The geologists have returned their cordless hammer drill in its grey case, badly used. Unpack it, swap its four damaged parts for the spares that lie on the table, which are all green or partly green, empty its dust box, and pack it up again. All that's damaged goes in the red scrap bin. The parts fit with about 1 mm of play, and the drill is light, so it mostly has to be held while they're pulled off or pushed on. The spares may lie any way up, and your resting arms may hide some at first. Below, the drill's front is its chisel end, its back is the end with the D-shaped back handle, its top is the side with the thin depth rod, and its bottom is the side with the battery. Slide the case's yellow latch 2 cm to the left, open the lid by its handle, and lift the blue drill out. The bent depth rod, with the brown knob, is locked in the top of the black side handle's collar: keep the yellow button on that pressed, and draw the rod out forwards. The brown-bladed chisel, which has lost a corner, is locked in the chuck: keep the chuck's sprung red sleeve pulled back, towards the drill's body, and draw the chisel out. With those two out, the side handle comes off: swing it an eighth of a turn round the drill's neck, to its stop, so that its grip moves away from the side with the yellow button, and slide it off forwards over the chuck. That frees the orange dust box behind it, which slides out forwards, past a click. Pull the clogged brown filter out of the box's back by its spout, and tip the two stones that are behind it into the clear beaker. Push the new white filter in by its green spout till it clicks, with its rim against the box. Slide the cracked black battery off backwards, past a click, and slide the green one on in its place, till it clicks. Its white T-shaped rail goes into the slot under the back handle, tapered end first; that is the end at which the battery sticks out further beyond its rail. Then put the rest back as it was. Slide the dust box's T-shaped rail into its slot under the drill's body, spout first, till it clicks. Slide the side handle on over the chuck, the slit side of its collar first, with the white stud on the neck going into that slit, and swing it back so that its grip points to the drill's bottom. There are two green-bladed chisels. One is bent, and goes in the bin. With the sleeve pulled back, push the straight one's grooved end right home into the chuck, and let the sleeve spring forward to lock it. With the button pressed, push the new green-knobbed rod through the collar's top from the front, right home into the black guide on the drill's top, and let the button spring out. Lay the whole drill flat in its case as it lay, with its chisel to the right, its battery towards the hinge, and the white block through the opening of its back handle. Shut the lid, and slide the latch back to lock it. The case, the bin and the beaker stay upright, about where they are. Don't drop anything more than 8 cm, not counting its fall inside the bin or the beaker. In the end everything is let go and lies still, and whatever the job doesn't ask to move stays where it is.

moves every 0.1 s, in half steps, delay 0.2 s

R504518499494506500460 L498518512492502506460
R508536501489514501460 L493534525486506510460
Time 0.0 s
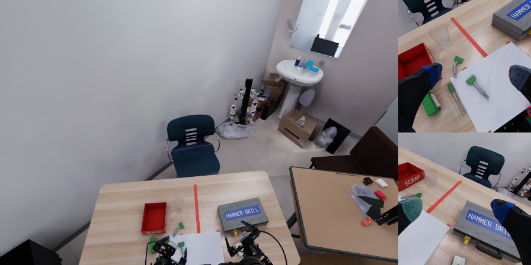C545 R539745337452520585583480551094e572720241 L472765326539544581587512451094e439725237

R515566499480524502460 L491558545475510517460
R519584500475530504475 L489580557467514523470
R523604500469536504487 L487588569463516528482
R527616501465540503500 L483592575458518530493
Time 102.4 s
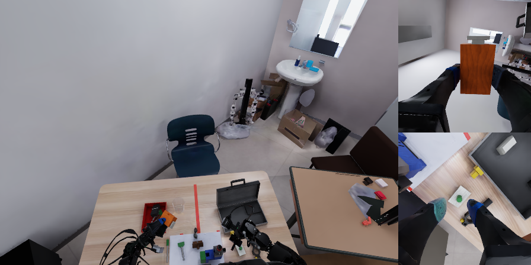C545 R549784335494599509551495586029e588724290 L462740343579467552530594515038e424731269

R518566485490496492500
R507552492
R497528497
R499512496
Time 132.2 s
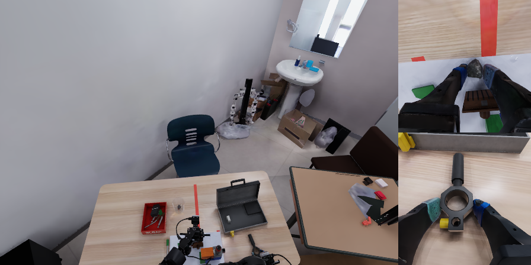C545 R578810327480546586597499523042e580734274 L493813348502596527600499495022e462748291

L500478500
L500458500
L495430515504500499490e485500499
L486416529506500500490e485496507
L474404557513502500490
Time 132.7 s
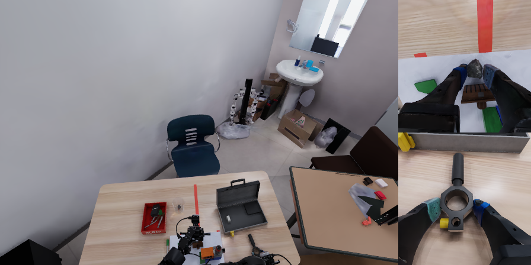C545 R578810327480546586597499523042e580734274 L493806347502597525600499495022e460748292

L460402575516504501490
L445410593518502502490
L441420598518502502490
L429446603521500501490
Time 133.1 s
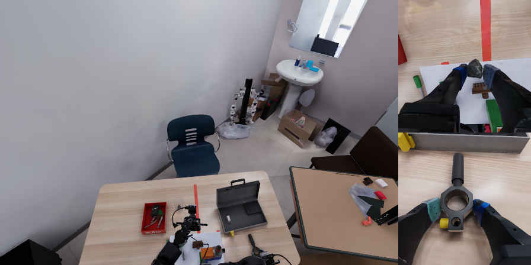C545 R578810327480546586597499523042e580734274 L488791358503595532600499494022e457746297

L420468604522496499490
L420496591517494499490
L429510579515494499490
L452530555509494499490
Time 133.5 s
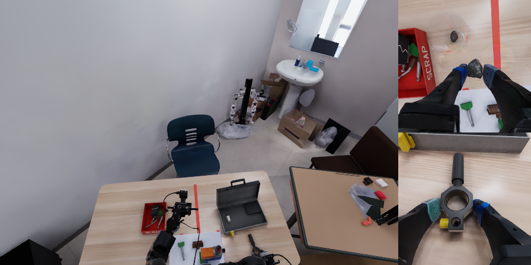C545 R578810327480546586597499523042e580734274 L474781380504588547600499493022e454740305

L470542538
L492544525
L498536518
L499520510
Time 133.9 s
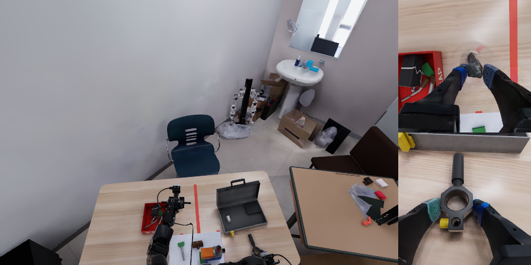C545 R578810327480546586597499523042e580734274 L467788389503586550600499496022e455736310

L499506502
hold
L501496504
hold
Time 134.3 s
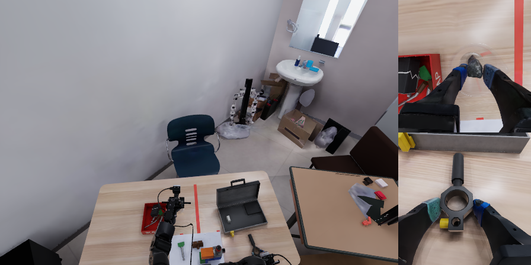C545 R578810327480546586597499523042e580734274 L466791390502587550600500496022e457735312

L501496503
hold
hold
hold
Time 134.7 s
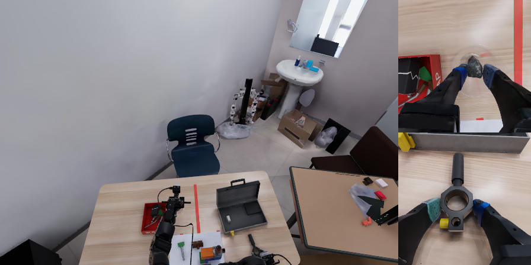C545 R578810327480546586597499523042e581733274 L466791390502587550600499496022e457735312

R500480500 L500500500500500500515
R500458500 L500498500500500500515
R487434506500494500490 L498498499500500500511
R468424514502486501490
R433416528505474504490
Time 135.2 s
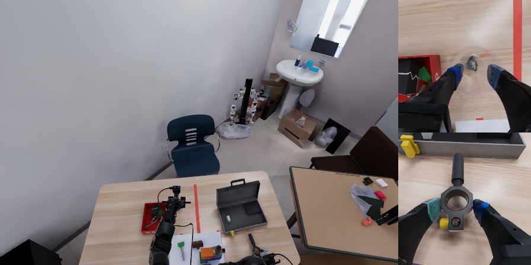C545 R577803327478546586597498525042e586727273 L467790391503586551600499496035e457735312

R412416535505466504490 L499498497
R401410536505462504490 L501480485
R400406533505462504490 L500462475
R399400523503466503490 L508454452506514496500
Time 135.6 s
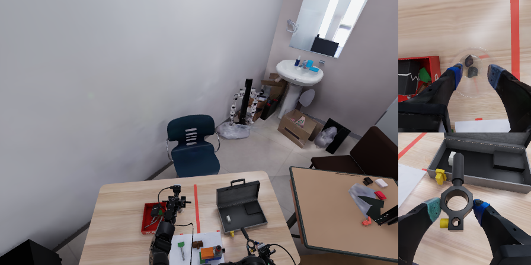C545 R563787333460544581589499545042e594714277 L467788390503586550600499495035e455736310

R401398513503470503490 L519450437511528491500
R401398504501472503490 L529454409517546487524
R406402504501474503490 L540454395523560482524
R415426484498476499490 L540458383524566481514
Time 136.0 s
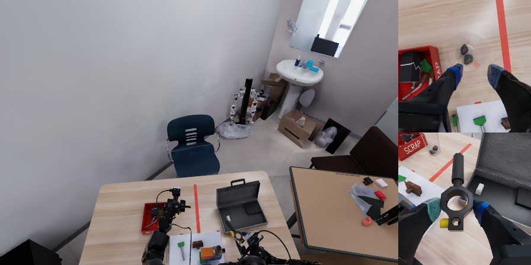C545 R544768337444543571578499563042e597703282 L471779378518582554597493478045e446740298

R424450463495480496490 L540456383526568479500
R434480439492484493490 L541474381526568479500
R440496427490486492490 L541492381524566481500
R458510437489492496490 L538518384518562483500
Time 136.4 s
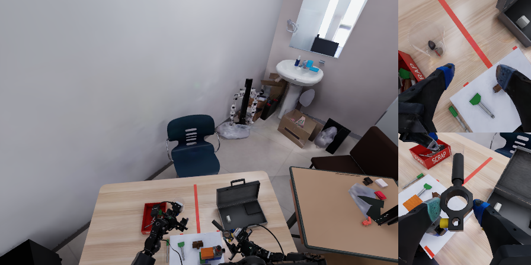C545 R531758333436545562569499572042e597697284 L478773358551569551578488439058e434740281

R469510455496498501490 L532530395518558483500e466466463
R488510479 L527534408514548484500e472470482
R495506490 L520540416508542490500
L524536417508542488500
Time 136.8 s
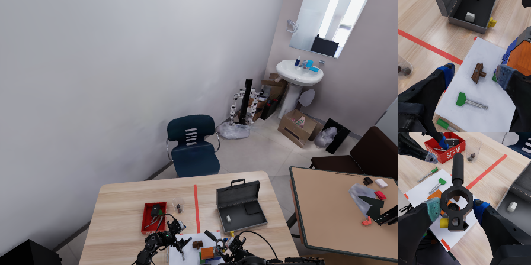C545 R523759322434549557566500575042e597700283 L486775335580552531540494409058e426734271

L523536413511546487500
L535534436510536491500
L545536456504524493500
L550524483502512494500e516518529
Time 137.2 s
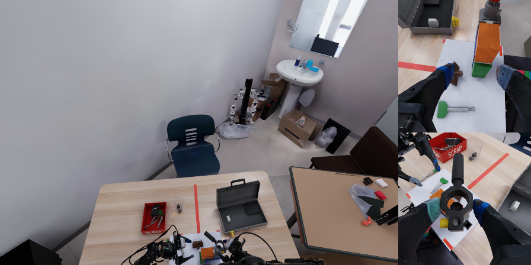C545 R523759322434549557566500575042e597700283 L492782319589544510512498401058e424731273

L543520498e511512531
L521512505
L508506501
L499504502
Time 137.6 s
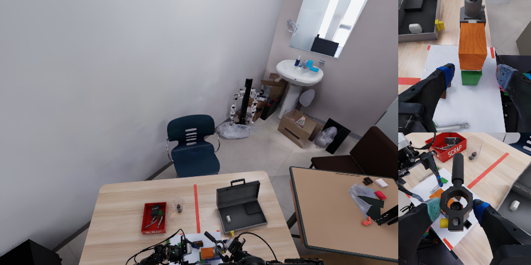C545 R523759322435549557566500575042e597701283 L500785317591541505506499400058e426734276

L499504502
hold
hold
hold
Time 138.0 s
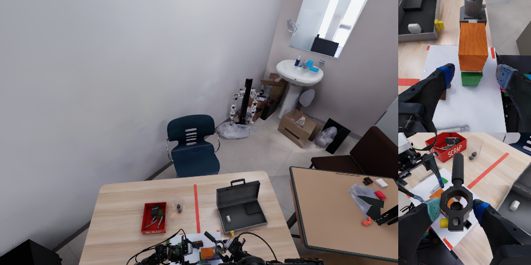C545 R523759322435549557566500575042e597701283 L500786317591542505506499400058e427735277

hold
L517508506501500496500
L537516510
L544516509
L539514505e516512527
L520510503500500500465e505500523
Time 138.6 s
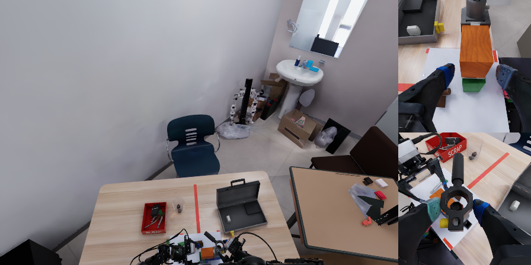C545 R523759322435549557566500575042e597701283 L505788318592540506506499400058e430737279

L506504500500502500465
L497502501500500500477
L497500501500500500487
L497500501500498500487
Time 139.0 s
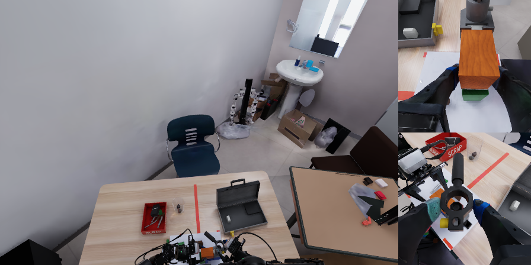C545 R523759322435549557566500575042e597701283 L508789318591540505506499400038e431738282

L500500500500500500487
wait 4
R496508499498500499490
R490518499
R493514502
R501508503
R504504501
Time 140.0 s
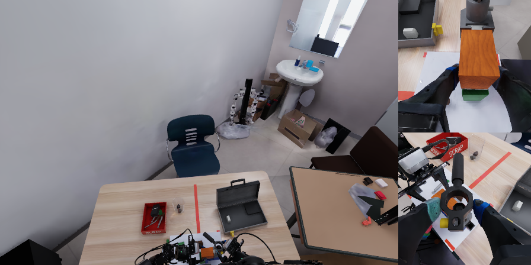C545 R521761322434549557566501575042e597703282 L508789318591540505506499400038e431738282

R502504501
R502504501
hold
hold
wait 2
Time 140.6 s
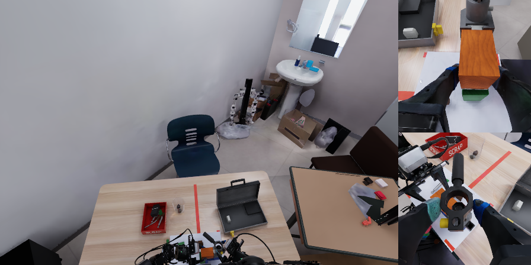C545 R521761322435550557566500575042e597704282 L508789318591540505506499400038e431738282

R502506501
R504512501
R502512501
R500510500
R499512502
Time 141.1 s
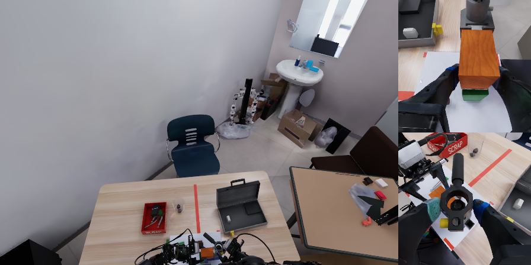C545 R522764322435551557566500575042e597705281 L508789318591540505506499400038e431738282

R499512502
R499510502
R500510500
R500510500
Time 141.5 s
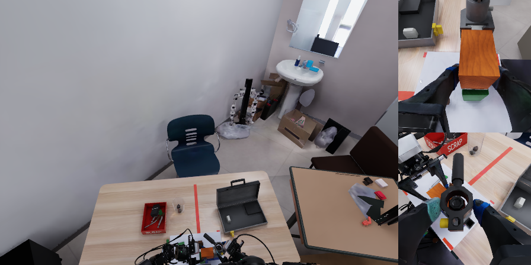C545 R522766322435551557566501575042e596707281 L508789318591540505506499400038e431738282

R499512502
R497512501
R499510502
R500510500
